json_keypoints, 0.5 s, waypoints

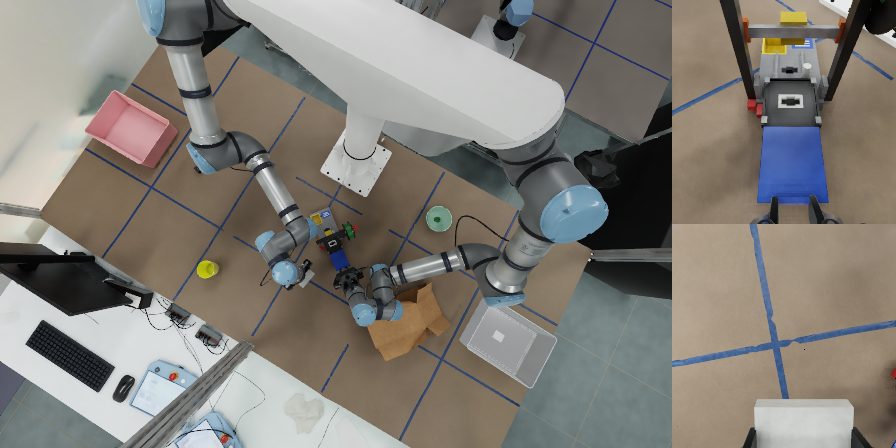R 579 60 119, 2 10 -99, -98 18 -1, 78. L 474 211 61, -31 -42 -85, -80 60 0, 29. Camera 445 151 1362, -10 -6 -99, -50 87 0
{"right": {"points": [576.0, 48.0, 238.7, 627.0, 51.1, 119.6, 530.8, 68.6, 119.0]}, "left": {"points": [511.3, 261.9, 163.2, 453.8, 226.1, 61.1, 493.4, 196.6, 61.0]}}

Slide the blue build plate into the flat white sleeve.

{"right": {"points": [576.0, 48.1, 238.7, 621.4, 52.2, 119.6, 536.5, 67.7, 119.1]}, "left": {"points": [605.1, 296.7, 231.5, 571.2, 240.7, 129.4, 606.4, 231.3, 129.3]}}
